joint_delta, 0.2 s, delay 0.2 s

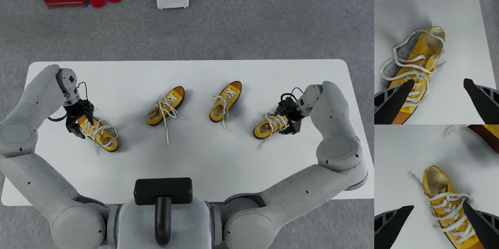R joints -149 30 107 -66 41 -24 62, 391 -455 109, -3 27 -96, 100 7 -1, 82. L joints -11 -43 45 -63 -37 -8 -86, 374 347 111, -43 -14 -89, -89 22 39, 82. Camera 14 -42 1157, 34 -2 -94, -2 -100 2

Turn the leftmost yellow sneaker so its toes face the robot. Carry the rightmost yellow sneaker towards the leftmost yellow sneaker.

R477535506517462465483500 L447505542413547491566500
